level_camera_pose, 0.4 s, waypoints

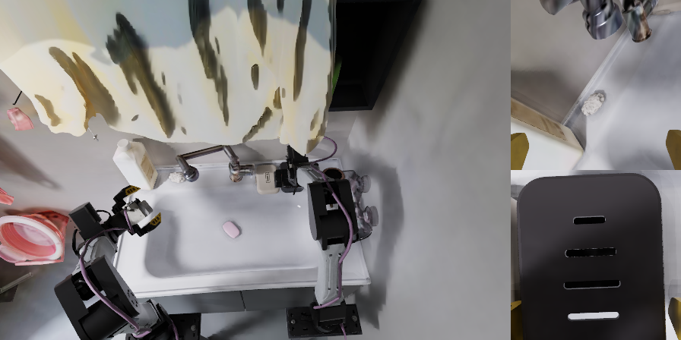R 134 971 578, -1 90 43, 100 -1 5, 91. L -343 834 416, 51 34 79, 59 53 -60, 94. Camera 985, -1 84 54, 100 1 0
R533743395499590543600499505091 L414709354551534579559553440094

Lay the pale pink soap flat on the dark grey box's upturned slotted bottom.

R533732397498588547600500506091 L414709354550534579560553440094
